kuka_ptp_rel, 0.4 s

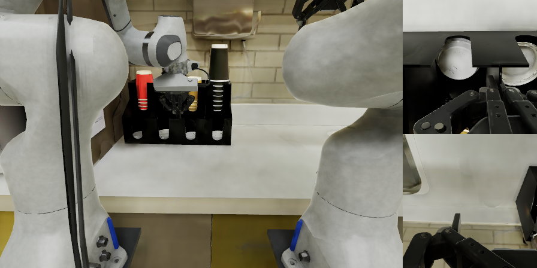R joints -4 -63 -6 -161 -4 126 -9, 344 -287 381, 47 -2 -88, 0 100 -2, 88. L joints 0 12 -13 -136 13 162 -24, 549 95 103, 24 -2 -97, 4 100 -1, 5. Camera -314 3 354, 94 1 -35, 1 -100 1

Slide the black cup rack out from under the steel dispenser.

L: PTP_REL {A1 -3.06, A2 -4.50, A3 -0.60, A4 -5.90, A5 1.97, A6 1.39, A7 -6.47}
L: GRIP(0.0)
